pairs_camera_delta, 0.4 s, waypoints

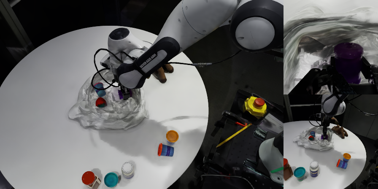R -79 -4 1001, -1 58 82, 25 79 -56, 46. Camera 866, 0 -55 -84

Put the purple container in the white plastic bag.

position x=+5 y=-2 z=+7 rotation rx=+2.2 ry=+0.6 rz=+0.0 grip=-40
